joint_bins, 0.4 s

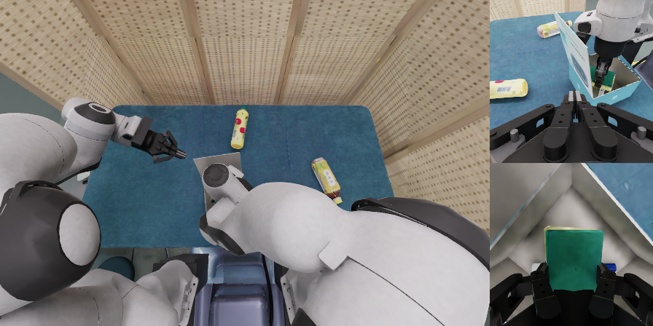R joints 41 10 4 -151 0 160 36, 303 56 55, -1 1 -100, -59 -81 0, 53. L joints -23 10 42 -129 -49 95 102, 437 212 214, -18 -79 -59, -97 22 0, 1. Camera 153 -21 862, 36 0 -93, 0 -100 0

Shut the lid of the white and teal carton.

128 132 128 129 128 131 127 236 128 128 128 128 128 128 128 1
